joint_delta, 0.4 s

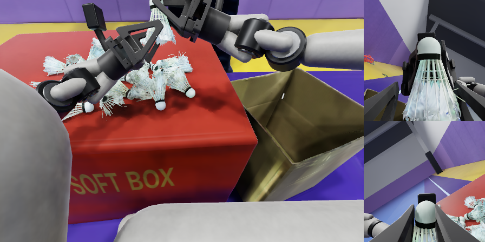R joints -77 51 -77 -117 117 -14 -36, 461 93 659, 20 93 31, 85 -1 -53, 23. L joints -55 84 -70 -126 115 -18 -64, 443 98 617, 27 -83 49, -87 0 49, 64. Torso joints 22. Base. Camera 61 59 750, 69 -2 -72, -2 -100 0

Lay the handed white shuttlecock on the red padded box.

R500500500500500499501499 L501502498495499497499470
